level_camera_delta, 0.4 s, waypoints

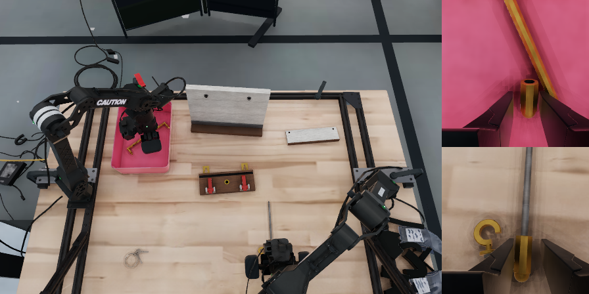R 151 1028 113, -3 88 48, 100 0 6, 21. L -247 1025 507, -5 100 -2, -26 1 97, 19. Camera 1041, -1 91 41, 100 1 0

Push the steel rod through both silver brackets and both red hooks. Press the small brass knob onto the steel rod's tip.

R500500497500499500499 L500500500500500500499
